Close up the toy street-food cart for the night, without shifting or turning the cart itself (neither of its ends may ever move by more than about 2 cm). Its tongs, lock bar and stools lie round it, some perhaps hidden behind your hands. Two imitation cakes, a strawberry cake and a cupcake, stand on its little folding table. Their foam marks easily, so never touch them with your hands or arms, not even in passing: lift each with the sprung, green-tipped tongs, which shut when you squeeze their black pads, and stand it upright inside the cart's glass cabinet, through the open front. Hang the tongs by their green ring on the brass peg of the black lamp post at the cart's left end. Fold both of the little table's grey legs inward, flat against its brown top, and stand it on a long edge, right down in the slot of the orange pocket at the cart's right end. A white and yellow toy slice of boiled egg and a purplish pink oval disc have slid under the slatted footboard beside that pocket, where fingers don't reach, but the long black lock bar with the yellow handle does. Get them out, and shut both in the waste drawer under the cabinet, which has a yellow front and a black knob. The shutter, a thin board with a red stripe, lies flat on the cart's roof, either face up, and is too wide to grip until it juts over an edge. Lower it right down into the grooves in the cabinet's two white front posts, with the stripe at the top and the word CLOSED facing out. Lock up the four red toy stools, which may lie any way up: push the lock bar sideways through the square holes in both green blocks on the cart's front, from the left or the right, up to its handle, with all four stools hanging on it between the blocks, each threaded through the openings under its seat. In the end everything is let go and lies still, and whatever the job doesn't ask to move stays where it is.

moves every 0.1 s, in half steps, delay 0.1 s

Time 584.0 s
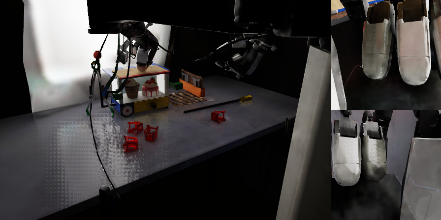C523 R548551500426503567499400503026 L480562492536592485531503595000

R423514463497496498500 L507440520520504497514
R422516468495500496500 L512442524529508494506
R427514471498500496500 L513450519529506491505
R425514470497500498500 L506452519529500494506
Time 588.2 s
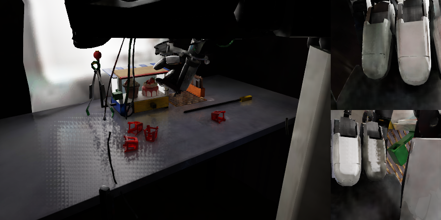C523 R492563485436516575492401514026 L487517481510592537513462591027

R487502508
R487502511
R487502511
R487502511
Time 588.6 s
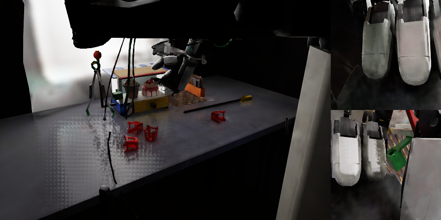C523 R491564487436516575492401514026 L487517481510592537513462591027

R487502511
R490502507
R493500502500500500476
R496500499500500500476
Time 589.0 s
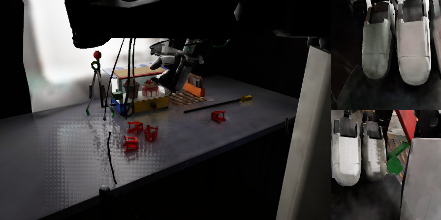C523 R489564489436516575492401514021 L487517481510592537513462591027

R498500499500500500486
hold
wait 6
R503482492
R507462488
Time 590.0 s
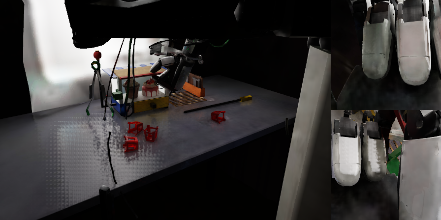C523 R489564489436517575491401514005 L487517481510592537513462591027

R519450474489498505499
R534450468480496507499
R550458465471496509499
R559464467467498511499
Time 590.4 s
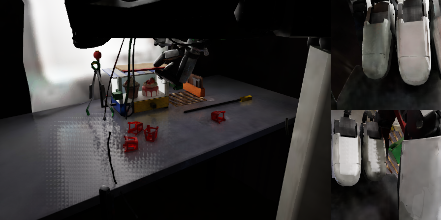C523 R493557482434523572492403524005 L487517481510592537513462591027

R544472480476500509499
R545472479476500509499
R551468471471500509499
R541474475477500508499
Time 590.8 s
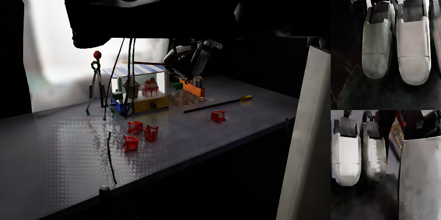C523 R502552476432533565496409541005 L487517481510592537513462591027

R535474483474500508499
R535468483467498511499
R530462490462500512499
R522464501461502509499
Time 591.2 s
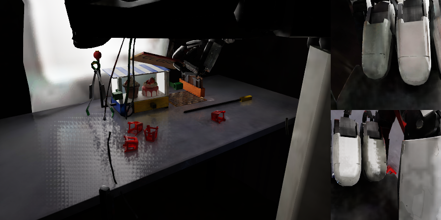C523 R509548470428542555498419559005 L487517481510592537513462591027

R504466518461506506499
R492468531459508502499
R474468545460508500499
R462468552461508499499
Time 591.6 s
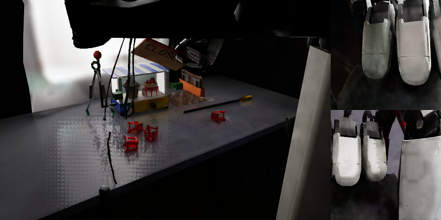C523 R510542471428554543500438578005 L487517481510592537513462591027

R454470553463508500499
R454474546467506501499
R460480538476504499499
R475488521486502499499
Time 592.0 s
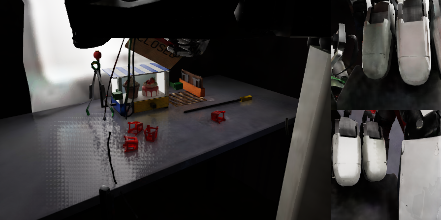C523 R502537480430564532503458591005 L487517481510592537513462591027

R478488516487500501499
R479488515487500501499
R480488517487502501499
R482490514489502502499
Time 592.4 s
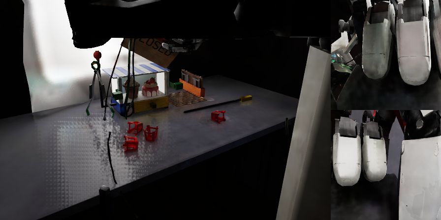C523 R499536484431567527504466594005 L487517481510592537513462591027

R486492512492500501499
R487494511492500501499
R487494511492500501499
R487494511492502501499
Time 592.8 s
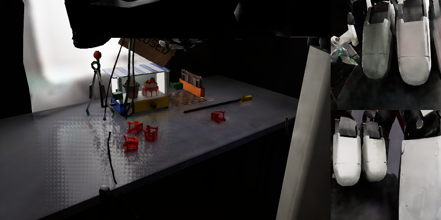C523 R496534486430568523504471596005 L487517481510592537513462591027

R491494508
R495496504
hold
hold
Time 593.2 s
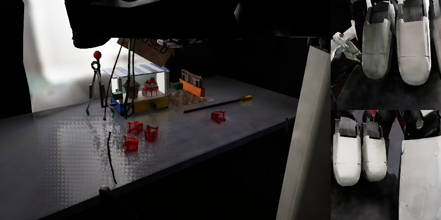C523 R495534487431568522505474596005 L487517481510592537513462591027

hold
hold
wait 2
R503492492
R507486483504500501499
